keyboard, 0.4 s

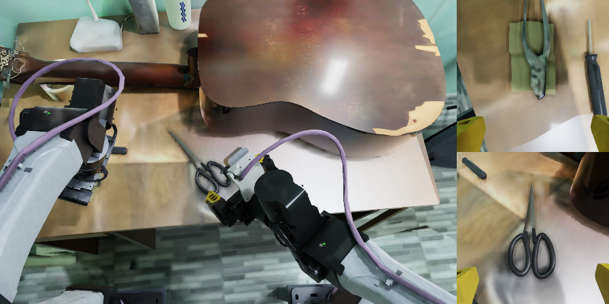R 17 605 183, -56 57 60, 73 0 68, 88. L -273 604 198, -41 91 8, 22 1 98, 80. Camera 716, 1 93 37, 100 -2 0

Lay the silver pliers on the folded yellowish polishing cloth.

L> r1 x1
